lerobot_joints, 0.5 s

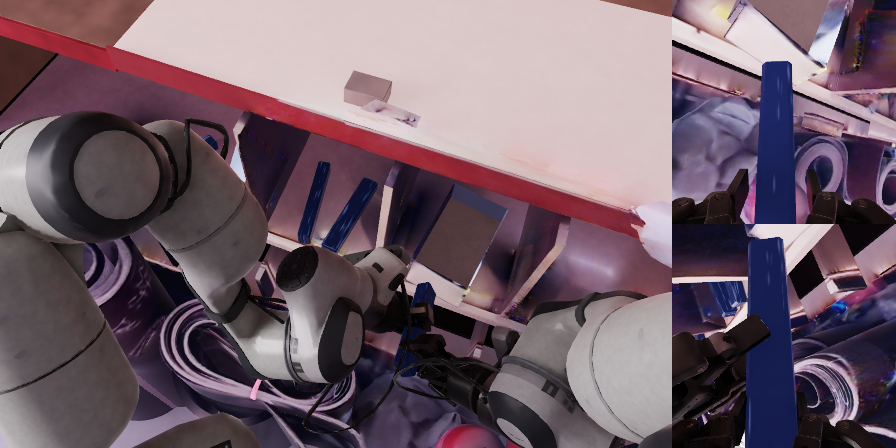R joints 20 13 5 -158 132 135 -74, 339 22 139, 31 72 -62, -38 -51 -77, 41. L joints 46 41 -58 -161 -8 202 -8, 396 30 123, 24 -51 -82, 20 -80 56, 49. Camera 43 58 1047, 48 16 -86, 33 -95 0
{"right_j1.pos": 20.1, "right_j2.pos": 12.7, "right_j3.pos": 5.3, "right_j4.pos": -158.4, "right_j5.pos": 132.3, "right_j6.pos": 135.2, "right_j7.pos": -73.7, "right_grip.pos": 46, "left_j1.pos": 45.9, "left_j2.pos": 41.2, "left_j3.pos": -58.1, "left_j4.pos": -161.0, "left_j5.pos": -8.3, "left_j6.pos": 201.7, "left_j7.pos": -7.5, "left_grip.pos": 56}

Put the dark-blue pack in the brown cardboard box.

{"right_j1.pos": 20.1, "right_j2.pos": 12.7, "right_j3.pos": 5.3, "right_j4.pos": -158.4, "right_j5.pos": 132.3, "right_j6.pos": 135.2, "right_j7.pos": -73.7, "right_grip.pos": 1, "left_j1.pos": 45.6, "left_j2.pos": 42.3, "left_j3.pos": -57.8, "left_j4.pos": -160.6, "left_j5.pos": -9.0, "left_j6.pos": 203.3, "left_j7.pos": -7.0, "left_grip.pos": 11}
